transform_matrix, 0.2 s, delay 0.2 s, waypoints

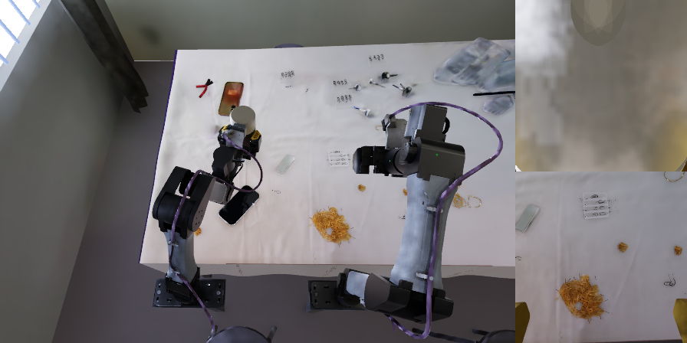R 280 -277 313, 47 0 -88, -2 -100 -2, 93. L 493 80 149, 96 -28 -2, -28 -96 0, 79. Camera -82 14 950, 46 2 -89, 1 -100 -1
right matrix: 0.881 -0.021 0.472 0.280 -0.027 -1.000 0.004 -0.277 0.472 -0.017 -0.881 0.313; gripper: 0.093
left matrix: 0.024 -0.277 0.960 0.493 -0.003 -0.961 -0.277 0.080 1.000 0.004 -0.024 0.149; gripper: 0.079

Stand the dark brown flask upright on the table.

right matrix: 0.881 -0.021 0.472 0.280 -0.027 -1.000 0.004 -0.277 0.472 -0.016 -0.881 0.313
left matrix: -0.159 -0.266 0.951 0.495 0.044 -0.964 -0.262 0.105 0.986 0.000 0.165 0.240; gripper: 0.067
